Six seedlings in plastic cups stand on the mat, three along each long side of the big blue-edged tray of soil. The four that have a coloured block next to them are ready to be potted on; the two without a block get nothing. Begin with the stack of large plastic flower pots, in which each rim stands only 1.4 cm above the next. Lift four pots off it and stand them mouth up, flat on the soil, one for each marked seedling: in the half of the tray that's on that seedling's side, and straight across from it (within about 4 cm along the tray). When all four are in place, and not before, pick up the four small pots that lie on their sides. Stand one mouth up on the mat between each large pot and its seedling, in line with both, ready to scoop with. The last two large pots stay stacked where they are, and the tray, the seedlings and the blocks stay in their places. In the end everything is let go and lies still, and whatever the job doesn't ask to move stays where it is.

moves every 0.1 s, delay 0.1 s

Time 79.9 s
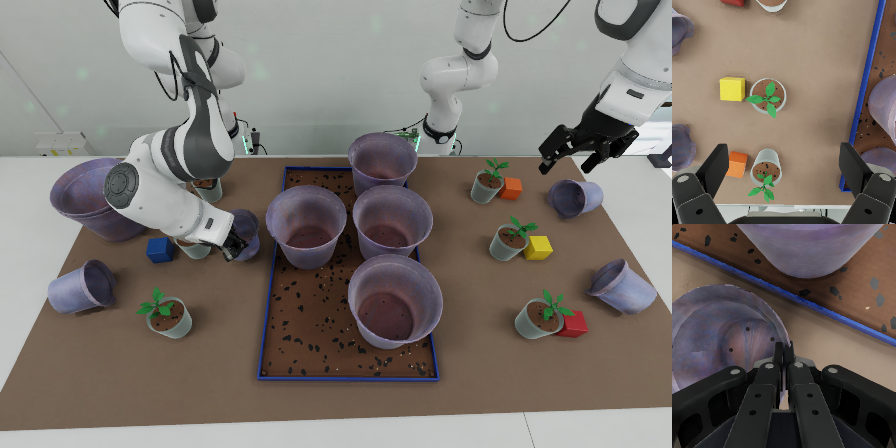C554 R446673361530592526542512410005e410572456 L616616369496600501400496493088e606562487

R498524502502502502496
R498522502502502502496
R497521502502502502496
R497520502502503502496
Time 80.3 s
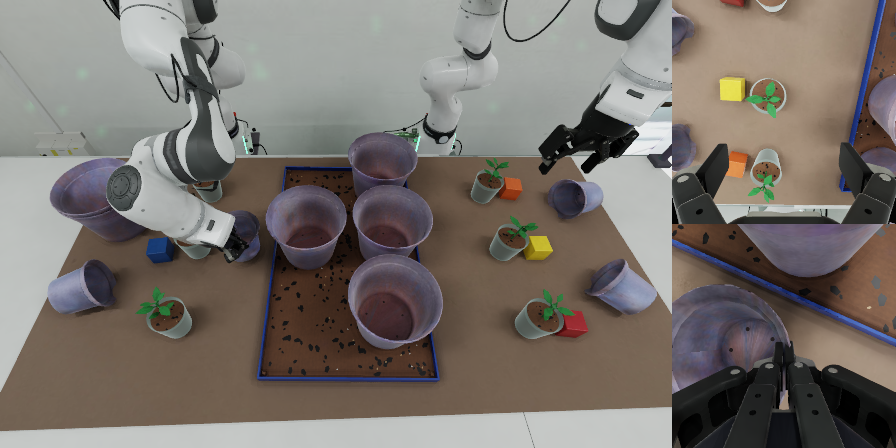C554 R447675361530592526542512410005e410573455 L616616369496600501400496493088e606562487

R497519502502503502496
R497519502502503502496
R498517502502502501496
R499512501502502501496
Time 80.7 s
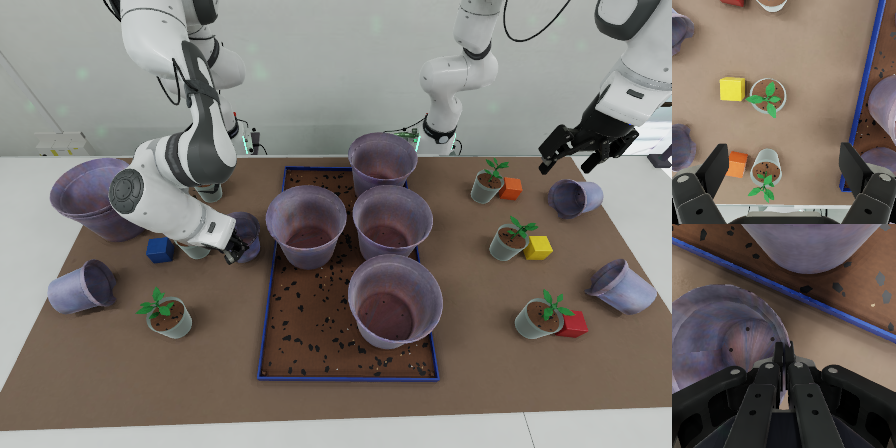C554 R446678361530592527542513410005e410573455 L616616369496600501400496493088e606562487

R499505500
R499504501
R499504501
R499504501
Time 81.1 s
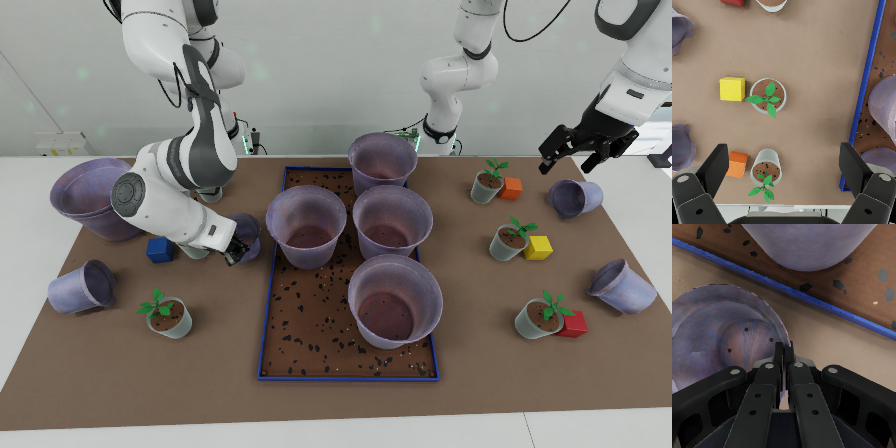C554 R446679361530592527541513410005e410573454 L616616369496600501400496493088e606562487

R499504501
R499504501
R499504501
R499504501
R499504501
R499504501
R499504501
R499504501501500501540
